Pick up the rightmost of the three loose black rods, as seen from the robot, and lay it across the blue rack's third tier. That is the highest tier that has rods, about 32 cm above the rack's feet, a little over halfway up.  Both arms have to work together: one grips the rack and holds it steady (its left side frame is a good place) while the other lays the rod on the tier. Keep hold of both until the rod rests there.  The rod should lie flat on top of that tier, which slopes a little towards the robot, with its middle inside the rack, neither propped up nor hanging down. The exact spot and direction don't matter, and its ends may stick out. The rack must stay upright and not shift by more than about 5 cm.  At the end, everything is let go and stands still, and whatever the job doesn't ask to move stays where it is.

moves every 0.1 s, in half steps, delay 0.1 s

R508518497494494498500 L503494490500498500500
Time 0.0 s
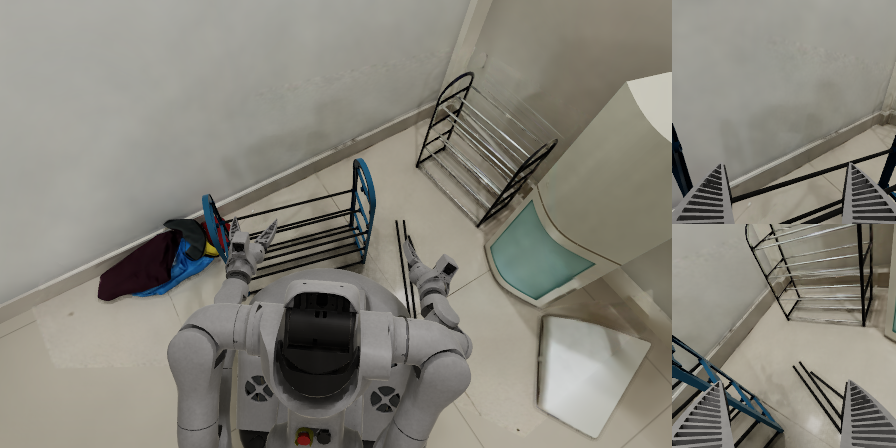C562 R575788376510561579584537461118e529753243 L442780400506536593600501493119e424743237

R518536497490490495500 L506486479500496500500
R530566498481480491492e595550538 L509474461502490500489
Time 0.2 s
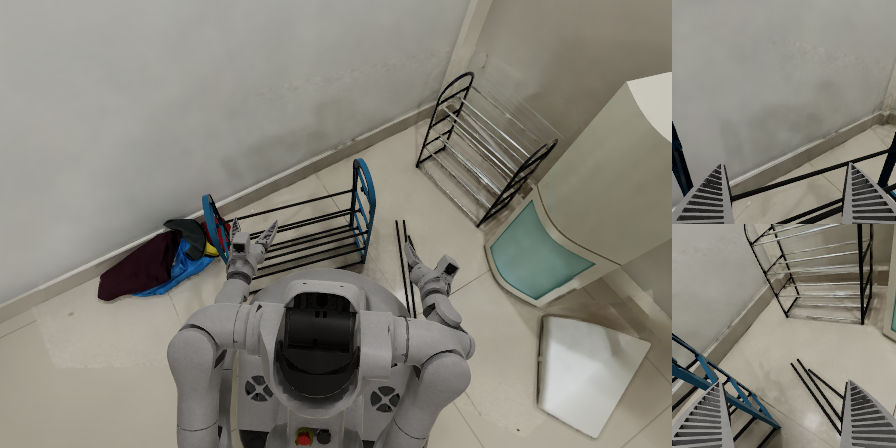C562 R577792375509564576586534462118e534756246 L443779399505536593600500494119e425741235

R540586497475472490492e634552545 L510466447502488500489
R552596496471470486491 L505466439500486500488
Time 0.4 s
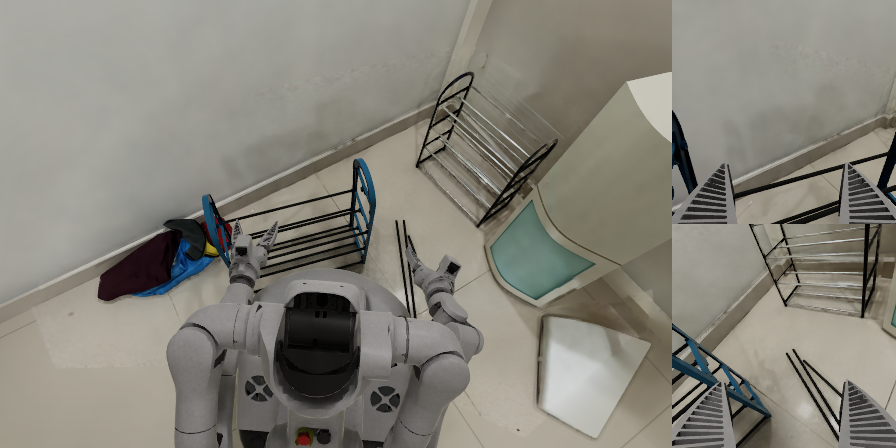C562 R580801374503570571590529468110e545760249 L444775394501535594600500499107e426736231

R550594496471470488495 L499466438500486500494
R558596493471470486492e662488523 L487470439500484500491
